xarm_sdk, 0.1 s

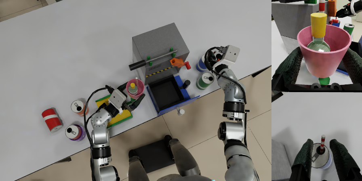R 433 -354 117, 81 -30 -50, -48 -83 -28, 29. L 387 10 144, 44 -88 -18, -89 -45 0, 62. Camera 175 81 869, 28 -10 -96, -33 -94 0
right.set_servo_cartesian([432.7, -354.4, 116.9, -150.8, -54.7, -54.7])
right.set_gripper_position(334)
left.set_servo_cartesian([387.4, 10.2, 143.6, -179.8, -79.8, -63.4])
left.set_gripper_position(713)

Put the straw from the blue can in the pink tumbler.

right.set_servo_cartesian([438.7, -358.6, 113.6, -151.4, -55.0, -54.1])
right.set_gripper_position(339)
left.set_servo_cartesian([387.4, 10.2, 143.6, -179.6, -79.8, -63.7])
left.set_gripper_position(243)
